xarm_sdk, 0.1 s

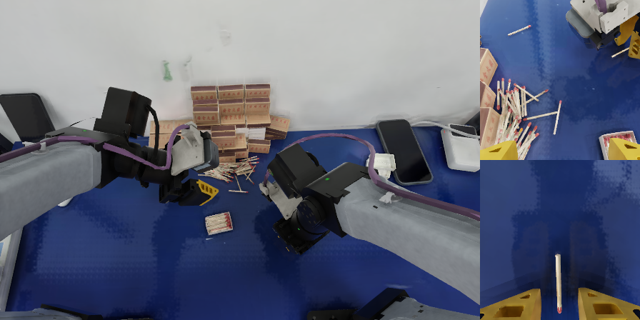R 171 -130 14, 4 3 -100, 54 -84 0, 18. L 261 32 98, 5 -81 -58, -100 -7 1, 48. Camera 30 -2 604, 46 -4 -89, -4 -100 2
right.set_servo_cartesian([171.5, -130.2, 13.7, -180.0, -2.9, 32.7])
right.set_gripper_position(168)
left.set_servo_cartesian([261.3, 32.1, 98.1, 179.2, -54.3, -85.3])
left.set_gripper_position(441)

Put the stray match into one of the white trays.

right.set_servo_cartesian([178.3, -126.7, 10.8, -179.8, -4.3, 33.2])
right.set_gripper_position(167)
left.set_servo_cartesian([261.1, 31.9, 98.3, 179.2, -54.3, -85.3])
left.set_gripper_position(435)
